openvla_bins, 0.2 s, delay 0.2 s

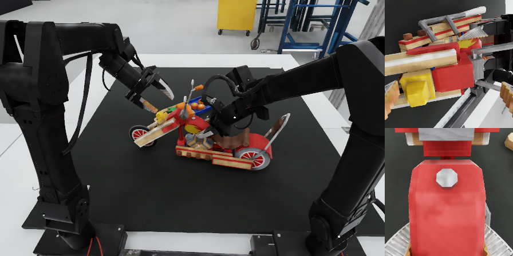R 32 4 660, -72 41 56, 21 -64 74, 42. L -99 -81 637, 72 58 37, 64 -36 -68, 90. Camera 566, -1 -75 -66

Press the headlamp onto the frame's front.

128 128 128 128 128 128 1 128 127 128 128 129 129 255
